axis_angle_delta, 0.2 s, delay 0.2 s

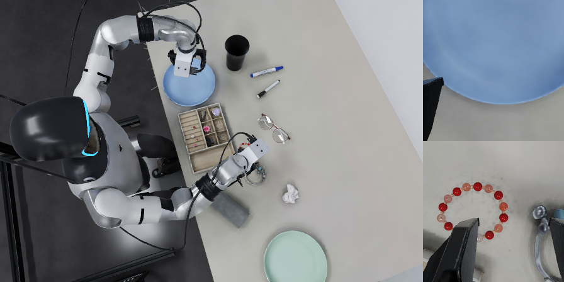R 414 -77 54, 51 21 -84, 37 -93 -1, 44. L 290 268 113, -1 1 -100, -91 41 1, 83. Camera 241 -213 913, 7 25 -97, 97 -26 0

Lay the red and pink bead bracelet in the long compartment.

right position: 0.0 0.5 0.3; rotation: 0.14 -0.52 0.84 1.7; gripper: 4.5
left position: 0.0 0.0 0.0; rotation: 0.20 0.04 0.98 0.1; gripper: 8.3
